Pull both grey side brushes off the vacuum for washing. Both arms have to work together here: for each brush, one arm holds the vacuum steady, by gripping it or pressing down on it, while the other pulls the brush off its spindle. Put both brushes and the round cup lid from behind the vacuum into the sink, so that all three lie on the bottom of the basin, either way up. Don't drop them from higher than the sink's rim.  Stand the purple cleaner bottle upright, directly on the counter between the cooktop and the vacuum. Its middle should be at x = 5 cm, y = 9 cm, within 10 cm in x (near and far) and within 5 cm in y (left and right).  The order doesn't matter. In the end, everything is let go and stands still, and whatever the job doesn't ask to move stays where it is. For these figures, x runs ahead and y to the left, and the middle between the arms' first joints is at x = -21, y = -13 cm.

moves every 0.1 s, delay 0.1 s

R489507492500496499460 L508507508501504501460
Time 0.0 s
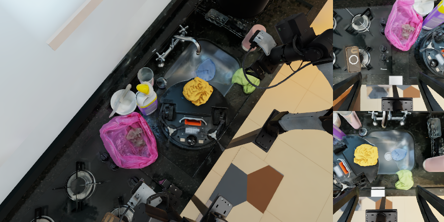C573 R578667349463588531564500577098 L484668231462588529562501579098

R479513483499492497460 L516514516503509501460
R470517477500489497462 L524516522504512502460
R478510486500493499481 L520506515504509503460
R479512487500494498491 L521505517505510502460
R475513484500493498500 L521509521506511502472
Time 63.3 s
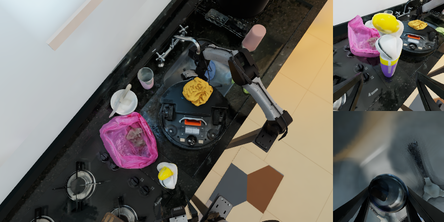C573 R537771362472578444463545581058 L501692226483549585598498521093

R492508495
R492508494500498500490
R492508493
R494507494
R495504495
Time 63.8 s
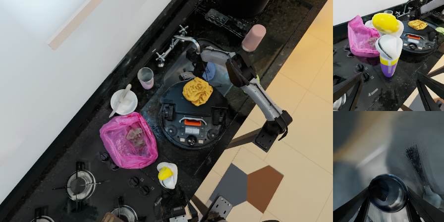C573 R535773361473579444461544581058 L501692226483549585598498521093

R496502496
R496501496
R497501496
R497501496
R498501496
R499500497
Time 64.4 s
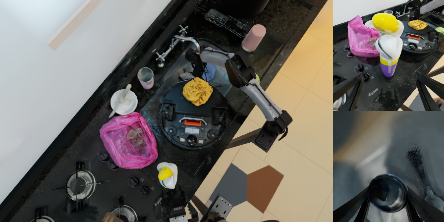C573 R534774360473579444461544581058 L501692226483549585598498521093

hold
hold
hold
hold
hold
hold
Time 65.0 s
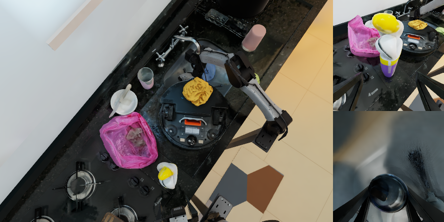C573 R534774360474579444461545581058 L501692226483549585598498521093

hold
R499498501
R499498501
R499498501
R499498501
R499498501
R499498501
R499498501
R499499501
R499499501
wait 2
R499499501501499500516
R499499501501499500516
R499499501501499501512
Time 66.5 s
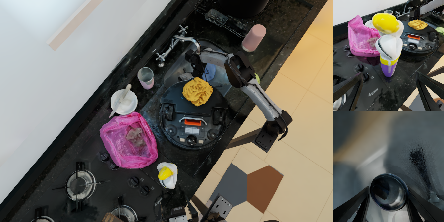C573 R534774360474578444461545580067 L501692226483549585598498521093

R498499502
hold
hold
R505490506501502501500
R512482510500503501500
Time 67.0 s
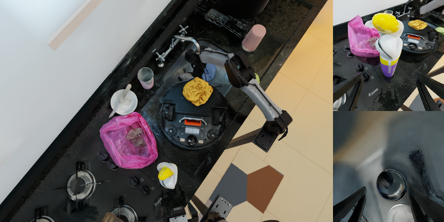C573 R534774360474578444461545581073 L501692226483549585598498521093

R525464516500507500500
R533450525500510501500
R540439529500512502500
R542436526500513502500
R540436513499514502500
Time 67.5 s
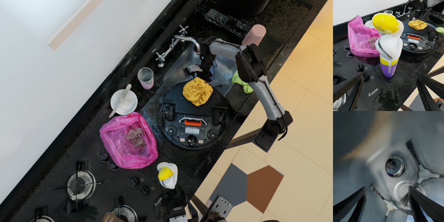C573 R545756368466578448470543585073 L501692226483549585598498521093

R538436503498515501500
R535435492497516501500
R533434487497518501500
R532434483496520500500
R532435481495521500500
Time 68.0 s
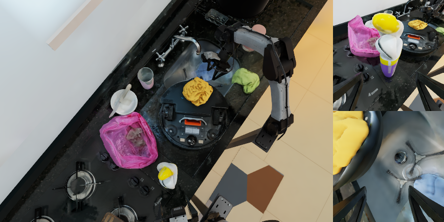C573 R557729366454578457485541590073 L501692226483549585598498521093

R523458486495516499500
R513481492495510499500
R508500494493506498500
R508506493493504497500
R507506495494503498500
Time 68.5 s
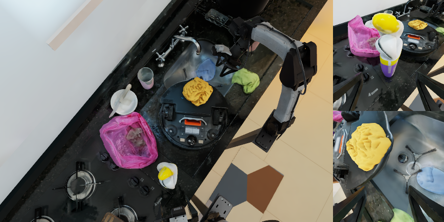C573 R561717364449577463494540591073 L501692226483549585598498521093

R507505495494503498500
R506504497496503498500
R504503498497502499500
R502502499
hold
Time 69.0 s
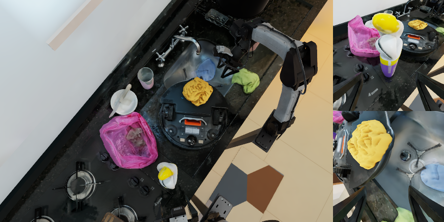C573 R563718363449576460497545589073 L501692226483549585598498521093

hold
hold
hold
hold
hold
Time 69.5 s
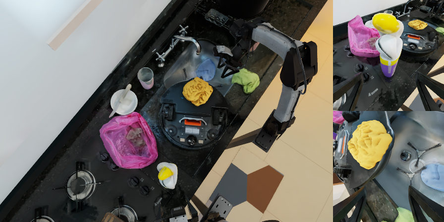C573 R563718363449576460497545589073 L501692226483549585598498521093

hold
hold
hold
hold
hold
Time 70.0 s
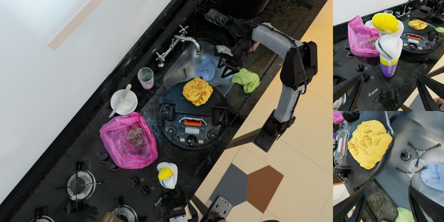C573 R563718363449576460497545589073 L501692226483549585598498521093

hold
hold
hold
hold
hold
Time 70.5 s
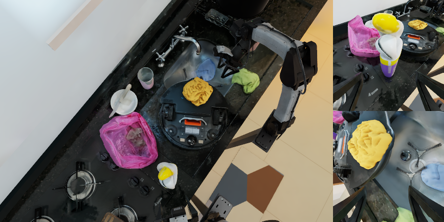C573 R563718363449576460497545589073 L501692226483549585598498521093

done
